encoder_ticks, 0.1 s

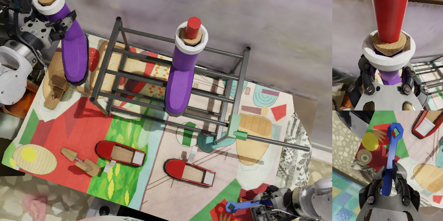R joints -147 63 77 -106 -62 -3 -31, 217 -307 87, -25 39 -89, 84 54 0, 21. L joints -9 -8 33 -109 -7 15 21, 532 380 327, 97 -14 -22, -12 -99 10, 67. Camera 221 -5 960, 21 7 -98, 30 -95 0
381,2765,2925,843,1345,2009,1699,21,1940,1959,2421,812,1973,2223,2288,67

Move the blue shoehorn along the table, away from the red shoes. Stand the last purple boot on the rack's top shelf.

353,2778,2931,903,1297,2007,1657,0,1907,1989,2403,781,2003,2185,2230,26
